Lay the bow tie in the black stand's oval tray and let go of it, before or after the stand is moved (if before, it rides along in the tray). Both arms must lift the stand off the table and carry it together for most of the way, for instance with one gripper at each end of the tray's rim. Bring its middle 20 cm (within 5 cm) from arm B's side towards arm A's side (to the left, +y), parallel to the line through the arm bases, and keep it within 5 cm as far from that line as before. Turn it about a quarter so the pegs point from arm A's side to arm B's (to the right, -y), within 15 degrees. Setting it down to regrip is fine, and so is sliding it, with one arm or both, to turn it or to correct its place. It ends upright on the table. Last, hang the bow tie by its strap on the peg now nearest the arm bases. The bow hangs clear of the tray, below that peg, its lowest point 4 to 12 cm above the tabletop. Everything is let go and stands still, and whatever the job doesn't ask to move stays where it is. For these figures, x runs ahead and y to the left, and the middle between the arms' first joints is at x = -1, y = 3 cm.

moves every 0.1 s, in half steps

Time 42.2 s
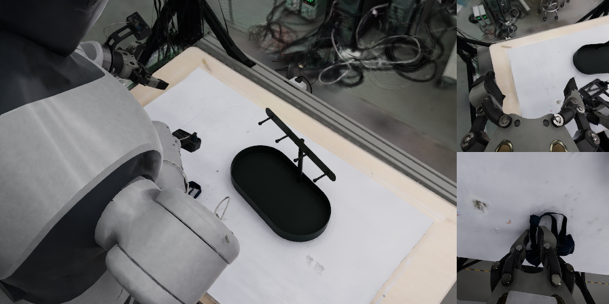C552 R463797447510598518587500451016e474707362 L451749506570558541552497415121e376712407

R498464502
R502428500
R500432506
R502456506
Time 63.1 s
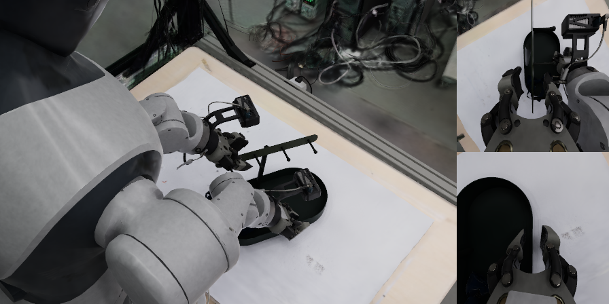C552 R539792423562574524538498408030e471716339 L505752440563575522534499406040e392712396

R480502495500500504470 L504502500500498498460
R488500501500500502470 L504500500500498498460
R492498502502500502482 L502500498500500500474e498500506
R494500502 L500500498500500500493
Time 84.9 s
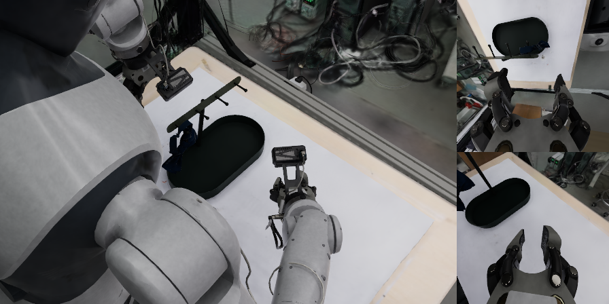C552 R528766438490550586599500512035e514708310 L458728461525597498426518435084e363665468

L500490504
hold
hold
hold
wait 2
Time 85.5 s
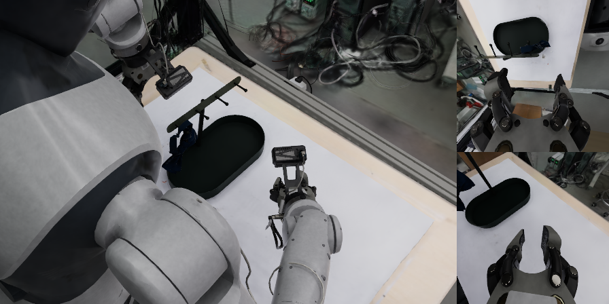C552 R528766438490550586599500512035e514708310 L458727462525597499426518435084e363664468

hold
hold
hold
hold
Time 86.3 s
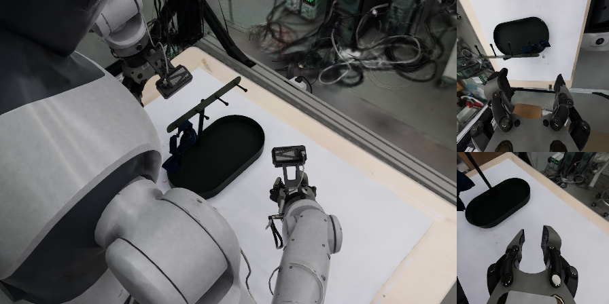C552 R528766438490550586599500512035e514708310 L458727462525597499426518435084e363664468

hold
hold
hold
hold
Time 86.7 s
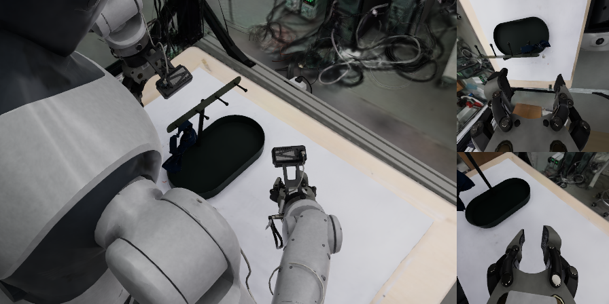C552 R528766438490550586599500512035e514708310 L458727462525597499426518435084e363664468

done
